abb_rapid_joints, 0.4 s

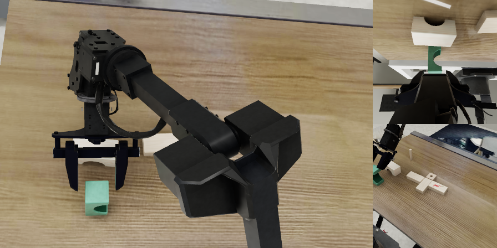R joints 29 35 0 21 102 22, 216 184 74, -78 -2 -62, 3 -100 0, 44. Camera 0 185 710, 41 -16 -90, -4 -99 15
MoveAbsJ [28.9,34.8,-0.3,21.5,101.8,22.3], vmax, fine, tool0;
g_MoveTo 44.1;

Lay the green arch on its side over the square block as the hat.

MoveAbsJ [29.5,37.2,0.1,21.0,99.7,21.2], vmax, fine, tool0;
g_MoveTo 44.8;
